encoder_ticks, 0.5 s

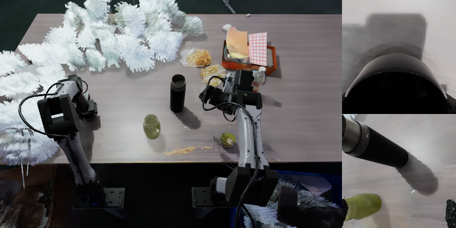R joints -8 73 74 -55 -27 16, 328 -217 243, 58 38 -73, -9 -85 -51, 94. L joints 17 124 94 -60 0 -1, 393 366 17, 0 0 -100, 29 -96 0, 68. Camera -171 -45 912, 54 -1 -84, -1 -100 1
1959,2883,2886,1425,1746,2227,94,2236,3461,3117,1371,2046,2040,68

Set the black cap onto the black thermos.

2054,2804,2551,1983,1357,2732,94,2187,3352,3098,1422,2148,2041,27
